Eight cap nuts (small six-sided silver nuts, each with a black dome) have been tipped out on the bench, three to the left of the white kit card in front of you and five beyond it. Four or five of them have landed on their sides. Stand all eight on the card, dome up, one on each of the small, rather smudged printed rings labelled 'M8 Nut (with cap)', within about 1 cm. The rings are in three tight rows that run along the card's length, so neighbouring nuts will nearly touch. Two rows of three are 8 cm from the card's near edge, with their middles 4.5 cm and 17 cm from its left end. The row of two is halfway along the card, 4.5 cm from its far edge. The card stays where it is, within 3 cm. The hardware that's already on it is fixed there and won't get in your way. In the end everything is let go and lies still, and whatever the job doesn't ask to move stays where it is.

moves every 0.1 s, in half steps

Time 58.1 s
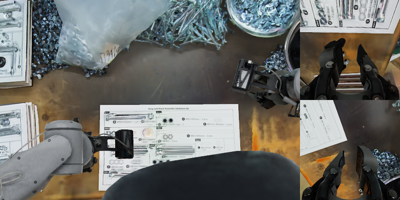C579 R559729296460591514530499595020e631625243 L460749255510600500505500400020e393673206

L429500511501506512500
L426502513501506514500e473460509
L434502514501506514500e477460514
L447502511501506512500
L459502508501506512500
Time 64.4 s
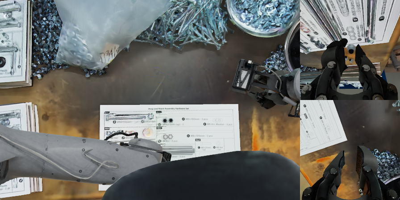C579 R559729296460591514530499595020e631625243 L473754251470595506481500402013e421660251

L520508500
L514510497e530484521
L517512496e538478526
L508512505
L502514504
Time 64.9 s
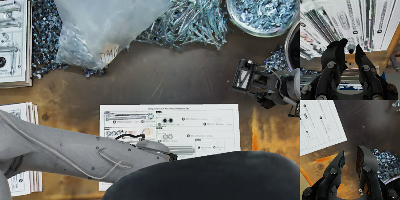C579 R559729296460591514530499595020e631625243 L476757250470595506481500402013e427658255

L500514502e523482516
L502510498e528472521
L499508508
L499512506
L500512502e523486512
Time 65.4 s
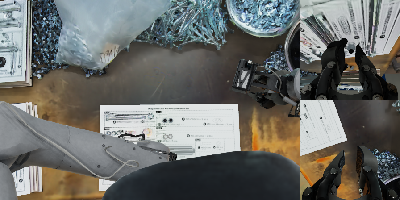C579 R559729296460591514530499595020e631625243 L476760250470595506482500402013e431655257

L500508498e521484512
L499500508
L500500504
hold
hold
L502500502500500500514
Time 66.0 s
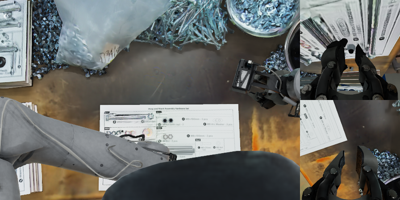C579 R559729296460591514530499595020e631625243 L476760250470595506481500402013e433653259

L502500502500500500507
L502484502
L502466500e512458517
L479464508500502500500e498444516
L454470520502506502500
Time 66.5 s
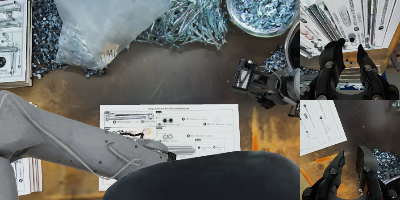C579 R559729296460591514530499595020e631625243 L474755251470595506480500402020e432646261

L434480522
L432486521500502500500
L436488520
L438492518500502502500e465466492
L442498518e469472491
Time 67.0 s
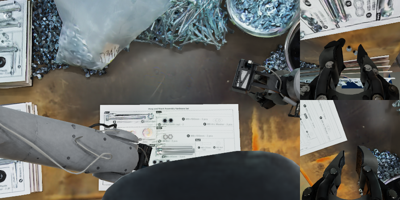C579 R559729296460591514530499595020e631625243 L458752257470595507478500402020e421637259

L452498515502502502500
L463500510500502502500
L469504507500504500500
L477502508
L482502502500502502500
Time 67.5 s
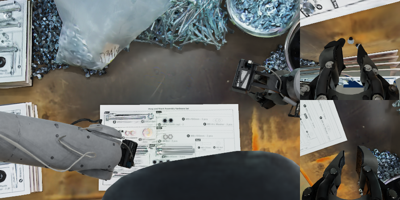C579 R559729296460591514530499595020e631625243 L450752259469595508476501403020e416634257

L486502503
L484504502500504500500
L483504506
L484504502500504502500
L485502505
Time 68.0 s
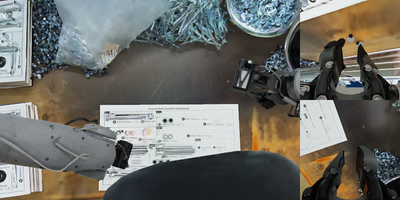C579 R559729296460591514530499595020e631625243 L447753260469595509472500404020e415633257

L487504505
L487506507500502500500
L490504503
L494502501
hold
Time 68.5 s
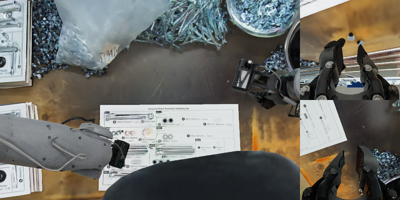C579 R559729296460591514530499595020e631625243 L445754261469595510471500404020e416634257

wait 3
L498510500504500517500
L498520500509500531500
L509522495505502527500
L507518495504500519500
L504520498503500508500
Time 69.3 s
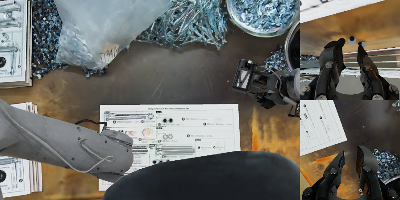C579 R559729296460591514530499595020e631625243 L444758261451586515471500404020e426642260

L504526496e531512507
L500520498e527504507
L500510500
L500504502502500502487
L500504500500500500488
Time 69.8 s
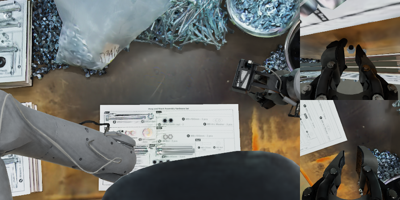C579 R559729296460591514530499595020e631625243 L445761262451586516471501404013e430643261

L498502496498500500494
L498502496498500500495
L498502496500498500495
L498502496500498500495
L498480496
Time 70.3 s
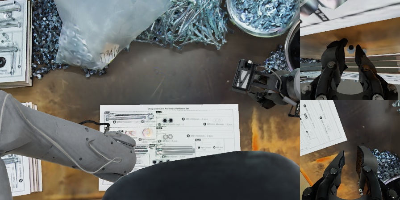C579 R559729296460591514530499595020e631625243 L445761261451586515471500404013e430643261

L498458496
L502468500
L504490500e508486505
L502498498e510492503
hold
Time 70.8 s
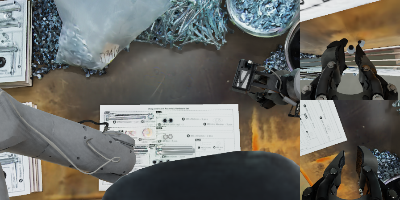C579 R559729296460591514530499595020e631625243 L445756261451586515472501404013e429638262

hold
hold
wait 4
L506496497497498490490
L513492493492496477490
L519490494491492469490
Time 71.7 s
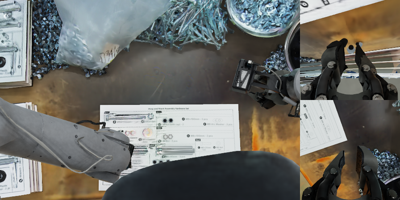C579 R559729296460591514530499595020e631625243 L447755260461591510473499404013e424635260

L527488495491490465490
L529488493492490463490
L527490493494490463490
L527492493494490463490
L529492491494490461490
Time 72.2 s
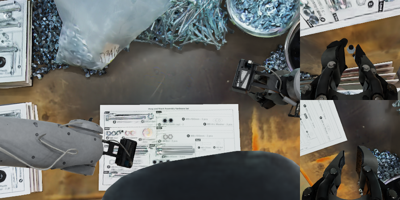C579 R559729296460591514530499595020e631625243 L456753257494600501481500402013e409630253

L527492493494488461490e434502451
L525494490494490463490e439510450
L529498489496490463490
L529500487496488463490
L527502487496488461490
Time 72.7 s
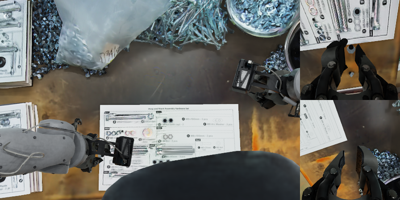C579 R559729296460591514530499595020e631625243 L465752254530595498490501401013e396632242

L523504488496490463490
L519506486496490463490
L523508488496490463490
L521512488498490464490
L521512488500490464490e485542468
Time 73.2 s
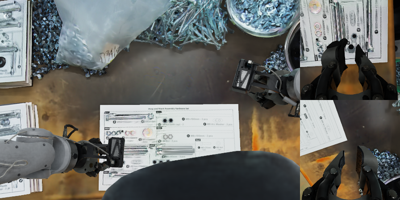C579 R559729296460591514530499595020e631625243 L473752252562579499498501400013e390638234

L507510491498492482490e488528477
L505510494497494486490
L512506497500494478490
L502518496499496488490
L496520496
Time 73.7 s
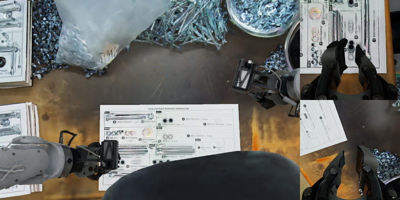C579 R559729296460591514530499595020e631625243 L475754250572569501502500400013e390644231

L500516500
L500510500
L500510500
L498514502
L498516500
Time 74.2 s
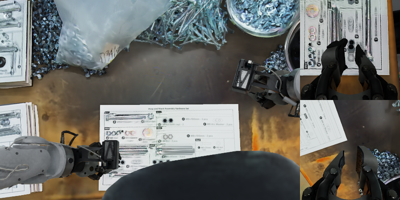C579 R559729296460591514530499595020e631625243 L475757250572569501502500400013e391645232

L498510500
hold
hold
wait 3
L500498500500500500514
L500498500500500500507
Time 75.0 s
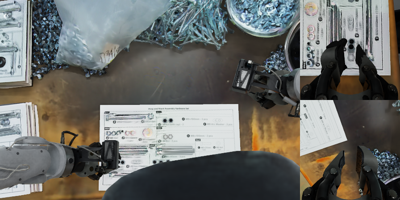C579 R559729296460591514530499595020e631625243 L475758250572569501502500400018e391646232

L500482500502496504500
L500466500501492510500
L487466505498484518500
L475476508497478526500
L461480508495476530500
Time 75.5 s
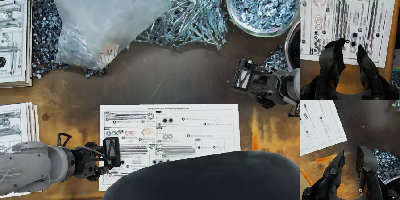C579 R559729296460591514530499595020e631625243 L470753251558581509515500401020e387640228

L453480509495476528500
L446484513495476528500
L447486511491476527500
L446490513489476527500e490492481
L446494517491476527500e493498487
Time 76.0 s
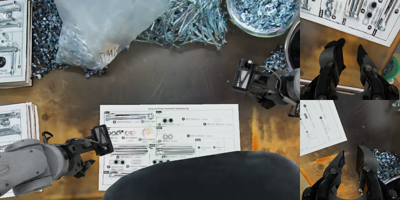C579 R559729296460591514530499595020e631625243 L455751255532594513537500407020e384635224

L448500513489474527500
L453502507487478525500
L473500509493488513500
L475502512492486515500
L469506509488480521500
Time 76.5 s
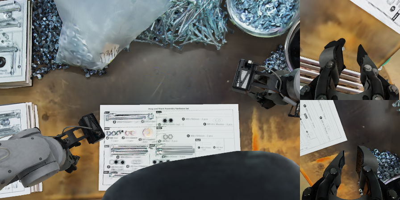C579 R559729296460591514530499595020e631625243 L445752256511599507554500416020e385635227

L483502508493488513500
L485502505490486515500
L482504502484478523500
L487504505482476524500
L490506503480476522500
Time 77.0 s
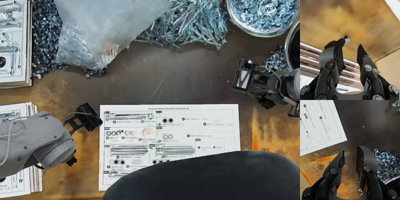C579 R559729296460591514530499595020e631625243 L440753257492599493568500427020e391637235

L492506503478478520500
L489506505478476520500
L489506505482480516500e526526523
L490508503485484513500e521524516
L496506500491490507500
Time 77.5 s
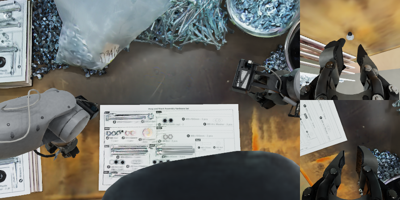C579 R559729296460591514530499595020e631625243 L438754257481595475580500440020e399642243

hold
hold
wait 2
L498510498487498509500
L496520498474496520500
L502522504476498518500
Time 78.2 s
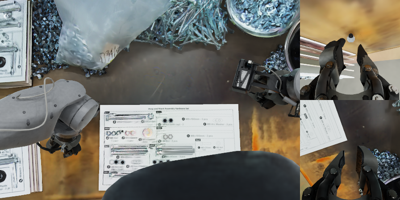C579 R559729296460591514530499595020e631625243 L437756257473589463581500442020e405646248

L502518504483500512500
L498520502491500505500
L500524500e525502515
L498520498e521494514
L496510504
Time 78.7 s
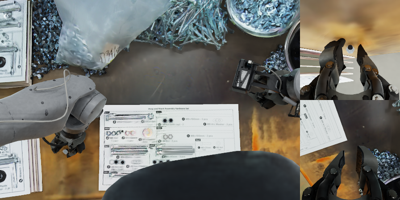C579 R559729296460591514530499595020e631625243 L438761257471586457582499442020e413649252

L496504504502500502488
L496504504502500500488
L498504502502500500493
L500504502502500500495
L500504502502500500495
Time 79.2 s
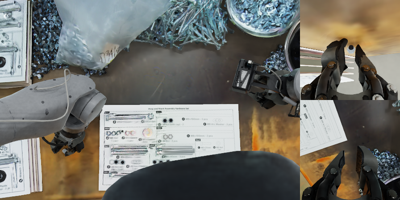C579 R559729296460591514530499595020e631625243 L437761257470585457582500443013e413649252

L500504502502502498495
L500482502
L500460502
L498466502
L500488502e501484506
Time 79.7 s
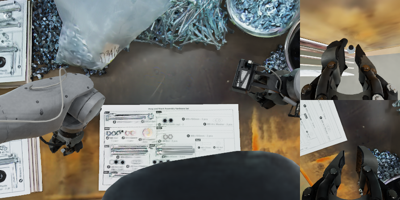C579 R559729296460591514530499595020e631625243 L437756257470586458582500442013e411645252

Le505492507
L498498502
hold
hold
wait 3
L506496501509504495490
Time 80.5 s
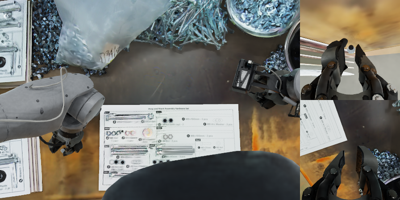C579 R559729296460591514530499595020e631625243 L438756257471587460581500441013e411643252

L514492499515508487490
L521488494522510482490
L525488492526512480490
L527488489524512478490
L529490491524512476490
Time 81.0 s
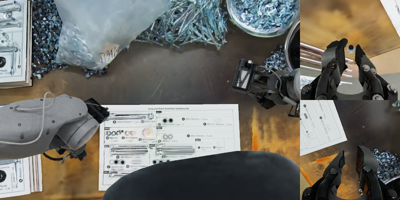C579 R559729296460591514530499595020e631625243 L444754257484597483574500433013e401638246

L527492491524512476490
L529492489524512476490
L529494489522512476490
L527494489520512476490
L527496489521512474490
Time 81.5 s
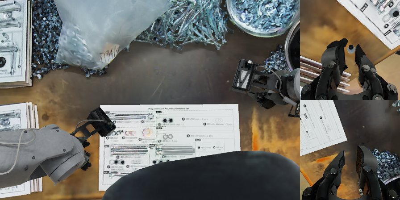C579 R559729296460591514530499595020e631625243 L453752256506600506566500425013e392636236

L527498487521512474490
L528502485519512474490
L528502485519512474490e471514451
L526504484519512474490e475516451
L528504483517512472490
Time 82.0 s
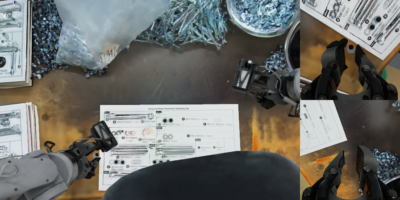C579 R559729296460591514530499595020e631625243 L461751254534591523555501417013e385638225

L528506485515512471490
L521510488515510471490
L521512488515510471490
L519514488515510473490
L509512491507506487490
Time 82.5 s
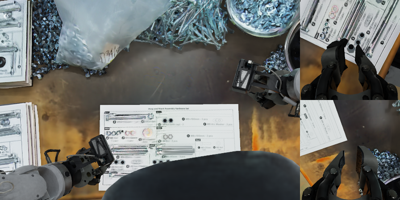C579 R559729296460591514530499595020e631625243 L469752252558575531546500411013e384642221

L505514490505506490490
L513510495508508483490
L505518494503504490490
L498520498
L500516500
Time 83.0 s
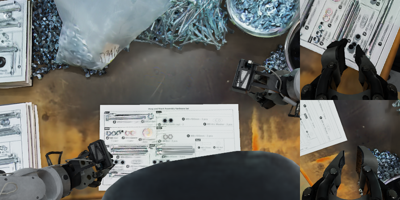C579 R559729296460591514530499595020e631625243 L471754251565569531543500410013e385645222

L498512500
L498512500
L498514502
L498514502
L500510500
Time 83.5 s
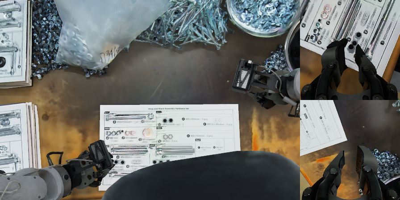C579 R559729296460591514530499595020e631625243 L470757251565569530543500410013e386647223

L500504500e499506492
Le497504492
L496502502
hold
L498502500
L498502500
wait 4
L498500500500500500514
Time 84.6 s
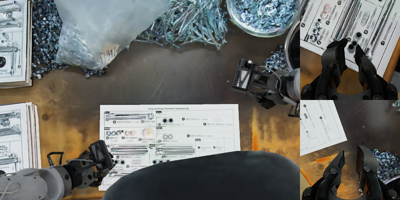C579 R559729296460591514530499595020e631625243 L470758251565569531543500410013e385648222

L500500500500500500507
L500484500
L500466500500500502500
L489450511497500506500
L478444520497500508500
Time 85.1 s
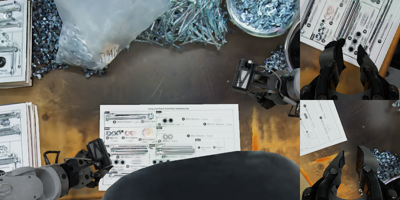C579 R559729296460591514530499595020e631625243 L468751252562572529543499410020e383642218

L464428537499500508500
L456414540497500508500
L458418542499498508500
L466426539501498506500e484472436
L477446528501500506500e490486455
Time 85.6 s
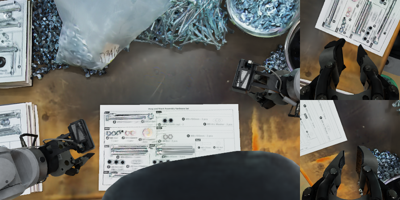C579 R559729296460591514530499595020e631625243 L458734259557578526543499410020e378631205

L484464523502500504500
L497482510
L501492506
L504496500
L502496500
L502496500
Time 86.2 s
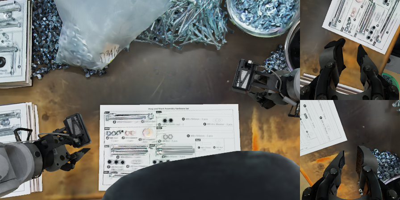C579 R559729296460591514530499595020e631625243 L457731261556579527543500410020e377630202

hold
hold
hold
hold
hold
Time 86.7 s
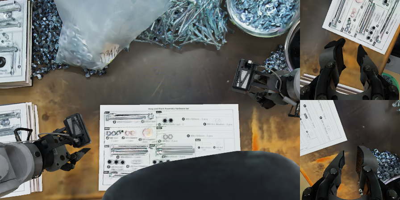C579 R559729296460591514530499595020e631625243 L457731261556579527543500410020e377630202

hold
hold
hold
hold
hold
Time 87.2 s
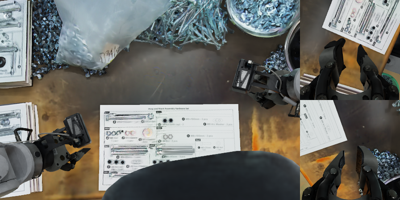C579 R559729296460591514530499595020e631625243 L457731261556579527543500410020e377630202

hold
hold
hold
hold
hold
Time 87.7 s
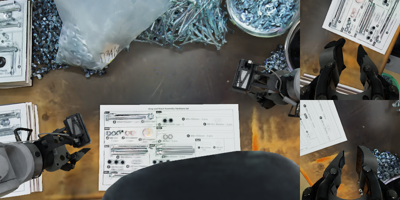C579 R559729296460591514530499595020e631625243 L457731261556579527543500410020e377630202

done
